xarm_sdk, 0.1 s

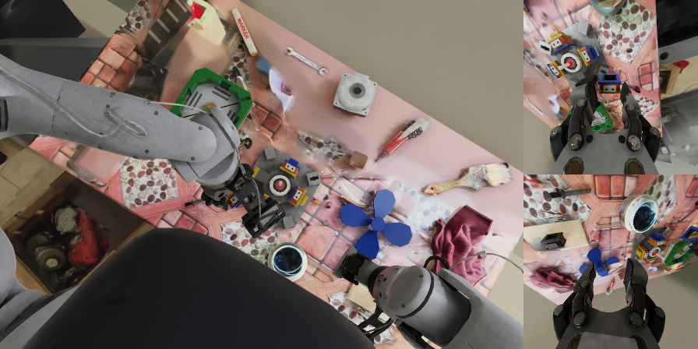R 263 -148 140, 0 29 -96, 0 96 29, 52. L 257 108 115, -9 -25 -96, -94 33 0, 37. Camera 198 8 1078, 13 8 -99, 54 -84 0
right.set_servo_cartesian([263.1, -148.3, 140.1, 163.0, -0.1, -179.8])
right.set_gripper_position(369)
left.set_servo_cartesian([257.2, 108.3, 114.9, 179.9, -15.4, -109.4])
left.set_gripper_position(258)

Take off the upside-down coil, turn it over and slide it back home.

right.set_servo_cartesian([263.3, -148.1, 140.3, 163.0, -0.1, -179.7])
right.set_gripper_position(373)
left.set_servo_cartesian([289.5, 121.7, 117.9, 180.1, -14.7, -103.8])
left.set_gripper_position(0)
